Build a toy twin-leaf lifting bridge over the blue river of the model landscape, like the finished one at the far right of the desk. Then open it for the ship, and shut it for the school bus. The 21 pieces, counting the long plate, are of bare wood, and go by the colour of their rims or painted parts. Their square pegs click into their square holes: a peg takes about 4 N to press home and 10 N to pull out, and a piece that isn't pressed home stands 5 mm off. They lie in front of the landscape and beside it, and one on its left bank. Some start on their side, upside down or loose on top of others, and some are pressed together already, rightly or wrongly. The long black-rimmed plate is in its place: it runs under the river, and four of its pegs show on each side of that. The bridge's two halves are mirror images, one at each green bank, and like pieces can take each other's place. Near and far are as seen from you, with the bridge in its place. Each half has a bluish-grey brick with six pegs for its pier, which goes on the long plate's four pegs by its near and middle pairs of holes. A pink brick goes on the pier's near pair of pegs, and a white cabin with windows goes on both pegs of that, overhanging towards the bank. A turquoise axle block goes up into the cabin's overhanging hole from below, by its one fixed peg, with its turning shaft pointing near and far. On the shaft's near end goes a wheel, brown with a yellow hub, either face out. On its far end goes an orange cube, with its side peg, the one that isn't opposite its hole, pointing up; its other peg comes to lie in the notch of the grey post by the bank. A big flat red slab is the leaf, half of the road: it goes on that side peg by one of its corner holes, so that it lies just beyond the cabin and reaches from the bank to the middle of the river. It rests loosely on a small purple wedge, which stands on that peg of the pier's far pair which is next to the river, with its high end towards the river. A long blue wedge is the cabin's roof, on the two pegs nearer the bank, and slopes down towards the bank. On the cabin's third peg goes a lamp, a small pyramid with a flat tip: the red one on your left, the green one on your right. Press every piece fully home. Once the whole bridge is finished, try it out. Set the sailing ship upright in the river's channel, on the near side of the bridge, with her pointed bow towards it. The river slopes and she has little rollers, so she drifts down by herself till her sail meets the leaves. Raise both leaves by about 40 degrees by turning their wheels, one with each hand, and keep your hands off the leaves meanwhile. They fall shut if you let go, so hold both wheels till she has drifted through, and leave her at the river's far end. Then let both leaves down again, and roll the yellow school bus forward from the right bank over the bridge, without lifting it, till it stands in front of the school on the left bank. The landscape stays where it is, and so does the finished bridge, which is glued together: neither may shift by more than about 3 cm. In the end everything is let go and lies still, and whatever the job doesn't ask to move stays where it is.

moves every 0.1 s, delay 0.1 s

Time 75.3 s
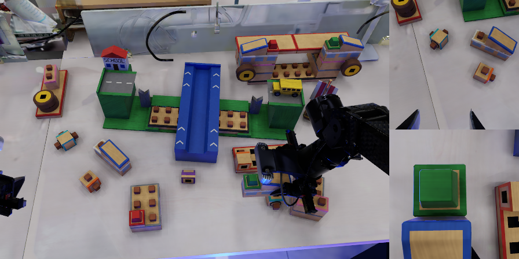C556 R542659324452588498493499600031 L421635316517571568597499476042

R497497498499500503490
R497496498499500503490
R499497499
R500498499
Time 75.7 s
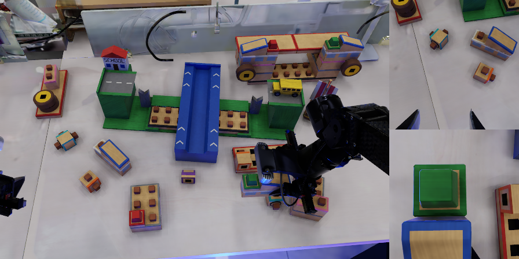C556 R541659323450587497493500600031 L421635316517571568597499476042

hold
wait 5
R500503500
R499506501
R499506501
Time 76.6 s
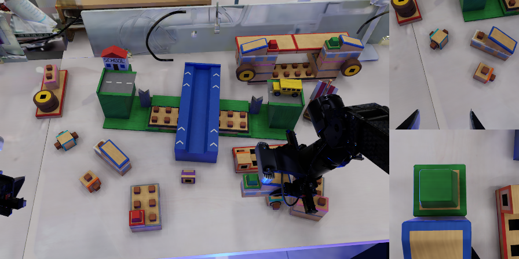C556 R541659324450586497493499600031 L421635316517571568597499476042

R500507500
R500508499
R500507499
R500505500
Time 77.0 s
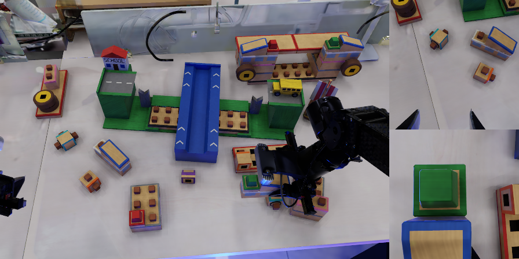C556 R541660324450586497493499600031 L421635316517571568597499476042

R500504500
R500505499
R500505499
R500505500
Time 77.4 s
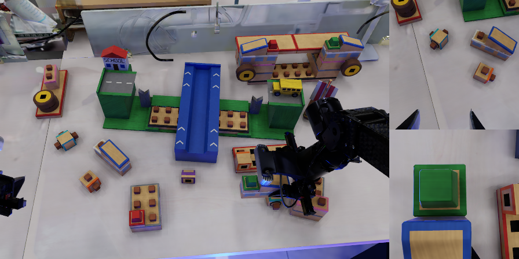C556 R541661324450586497493499600031 L421635316517571568597499476042

R500505500
R500505499
R500506499
R500507500
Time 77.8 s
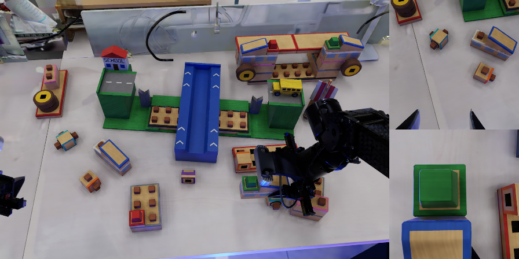C556 R541662324450586497493499600031 L421635316517571568597499476042

R501508499
R502510498498500499490
R502510498
R503510498498500498490
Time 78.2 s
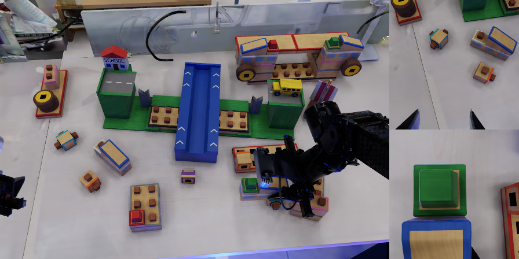C556 R541663323449586497493500600031 L421635316517571568597499476042

R504512497498500497490
R504512496498500497490
R505512495498500496490
R507512495497500495490
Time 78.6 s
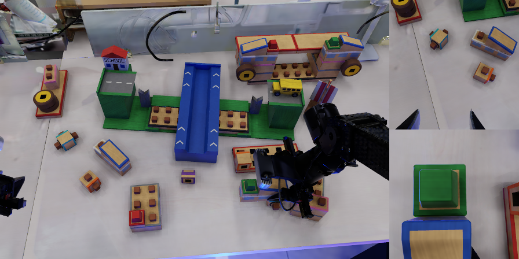C556 R541665323449586496493500600031 L421635316517571568597499476042

R508514494497500494490
R509516493496500493490
R500500500500500500490
hold
R501502499
R501502499
R501492499
R501482499
R502467498
R503458497499501499490
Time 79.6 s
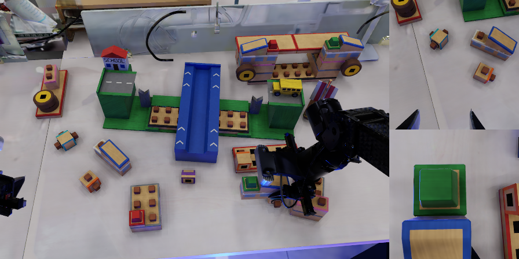C556 R541660324449586496493500600031 L421635316517571568597499476042

R506451495
R508449493498502499490
R517455490498505499490
R525461488498507499490
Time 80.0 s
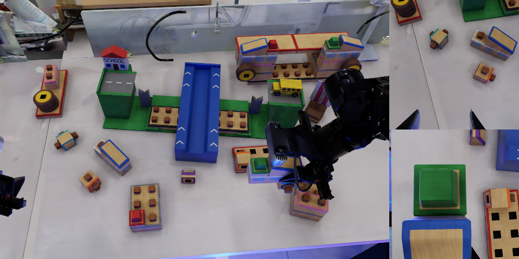C556 R544638323449586499496499600031 L421635316517571568597499476042

R536480485498510500490
R543496483498511500490
R544514483498512500490
R542524485499511500490
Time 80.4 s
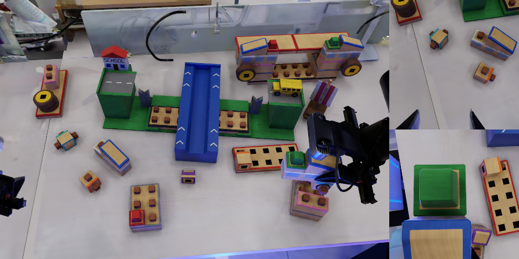C556 R558633319449586505511500599031 L421635316517571568597499476042

R534532490500509500490
R526536494501506500490
R512533498502503500490
R501527502
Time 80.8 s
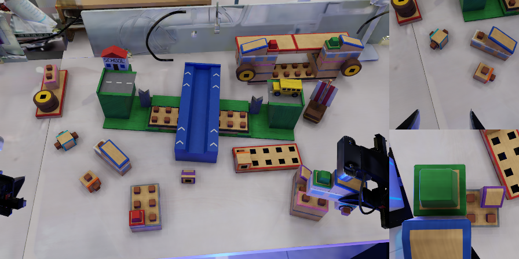C556 R571645314450586510523501597031 L421635316517571568597499476042

R498515503
R499506502
R499502501
R499502499
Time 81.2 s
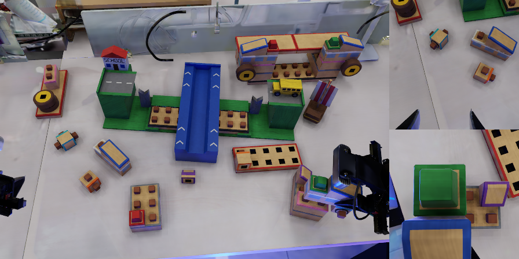C556 R571650315451586513522498597031 L421635316517571568597499476042

R499502499
R499502499
hold
hold
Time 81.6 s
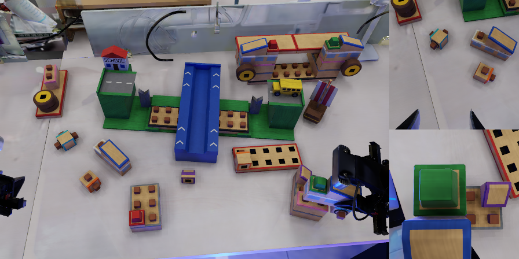C556 R571650315450586512523499597031 L421635316517571568597499476042

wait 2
R498504501
R496507501
R498506501
R500504501
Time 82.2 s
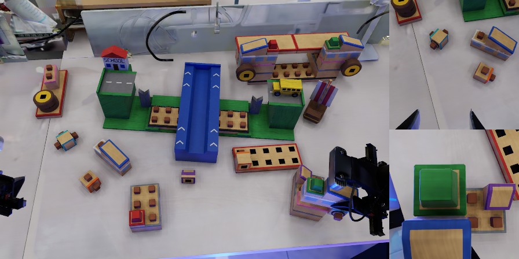C556 R570652315450586512523500597031 L421635316517571568597499476042

R500502501
hold
hold
hold
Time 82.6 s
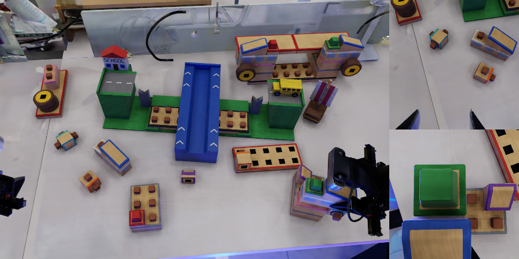C556 R570653315450586512523500597031 L421635316517571568597499476042

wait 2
R501502500
R501503500
R501503500
R501503501
R500502500
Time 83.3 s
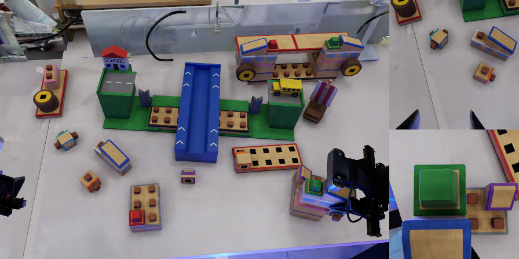C556 R570654315450586512523500597031 L421635316517571568597499476042

R500502500
R501502500
R501502500
R500503500
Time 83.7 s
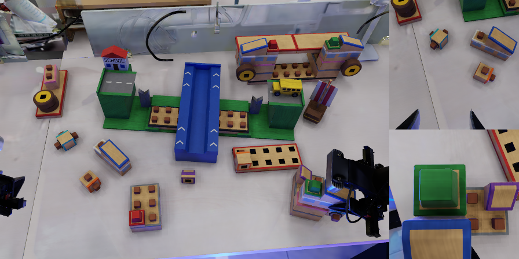C556 R570654315450586512523500597031 L421635316517571568597499476042

R500503500499501500490
R502505499499501499490
R503506498498500498490
R503506498498500497490
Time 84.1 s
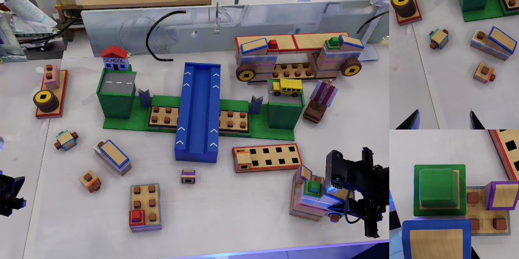C556 R570655315450586512524500597031 L421635316517571568597499476042

R505508496498500496490
R506510495497500495490
R506510495497499495490
R508512494496499494490
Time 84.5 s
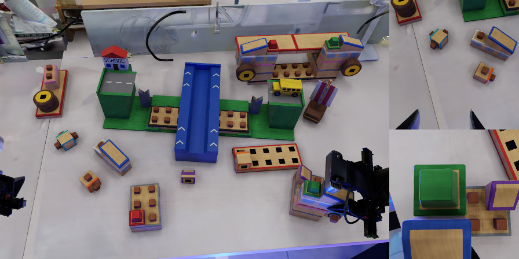C556 R570656315450586512524500597031 L421635316517571568597499476042

R509514493495499494490
R509513493495499494490
R510513492495500493490
R511515490494500492490
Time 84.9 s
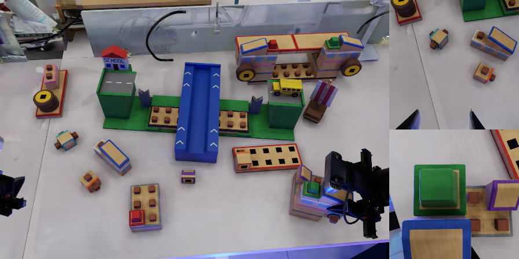C556 R570657315450586512524500597031 L421635316517571568597499476042

R500500500500500500490
hold
R501502499
R501502499
R501500499499500500524
R501499499499500499524
R501499499499500499519
R502499499
R502500499
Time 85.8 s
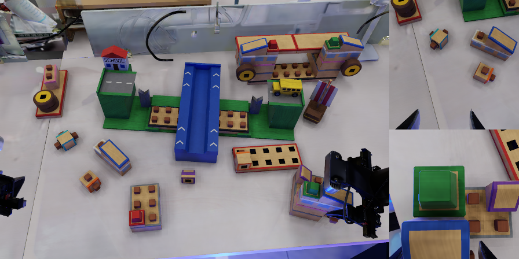C556 R570657315449585512524501597054 L421635316517571568597499476042

R502500499
R502500499
R502500499
R502501499
R502501499
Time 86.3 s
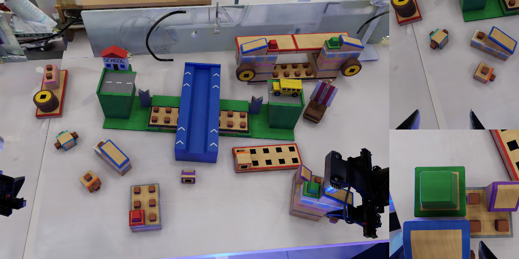C556 R570656315449585511524501597054 L421635316517571568597499476042

R502501499
hold
hold
hold
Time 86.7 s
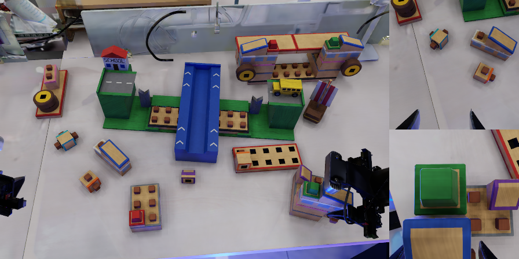C556 R570657315450586511524501597054 L421635316517571568597499476042

R507486499500500500533
R513472497500500499533
R506459503500497495519
R495453508499495492500
